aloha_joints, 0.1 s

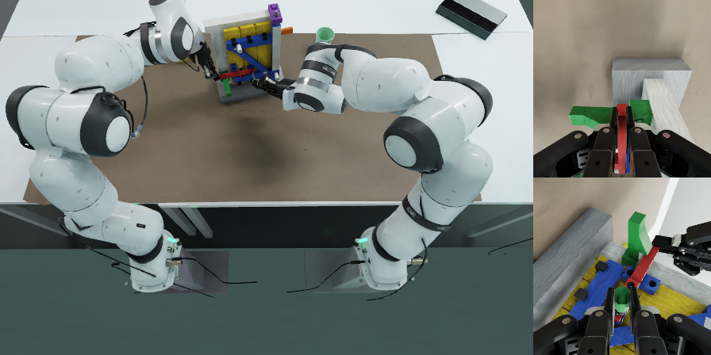R joints 41 9 -6 -126 138 149 100, 528 33 145, 50 79 -36, -12 48 87, 16. L joints -16 5 -5 -117 -18 130 -109, 568 184 143, 7 -28 -96, 97 23 0, 10. Camera -226 3 1034, 40 0 -92, -1 -100 0
[-0.286, 0.090, -0.090, -2.042, -0.322, 2.277, -1.907, 0.11, 0.715, 0.149, -0.101, -2.204, 2.416, 2.608, 1.739, 0.18]

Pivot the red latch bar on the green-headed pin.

[-0.286, 0.090, -0.090, -2.042, -0.322, 2.277, -1.907, 0.00, 0.716, 0.173, -0.103, -2.180, 2.416, 2.620, 1.744, 0.00]
